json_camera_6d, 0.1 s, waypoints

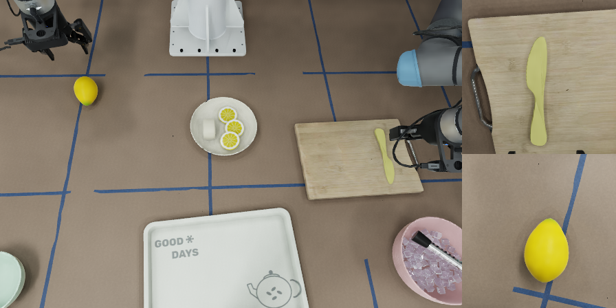R -449 -276 828, -8 35 93, -95 24 -17, 87. L 455 -46 784, -5 8 100, -100 1 -5, 58. Camera 801, 5 -41 -91
{"right": {"position": [-0.449, -0.276, 0.828], "rotation": [0.289, 0.904, -0.315, -0.954, 0.245, -0.174], "gripper": 0.087}, "left": {"position": [0.455, -0.046, 0.784], "rotation": [0.013, 0.997, -0.078, -0.999, 0.009, -0.052], "gripper": 0.058}}

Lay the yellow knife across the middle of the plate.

{"right": {"position": [-0.448, -0.276, 0.828], "rotation": [0.288, 0.905, -0.314, -0.955, 0.245, -0.169], "gripper": 0.087}, "left": {"position": [0.464, -0.046, 0.783], "rotation": [0.012, 0.997, -0.077, -0.999, 0.008, -0.053], "gripper": 0.058}}
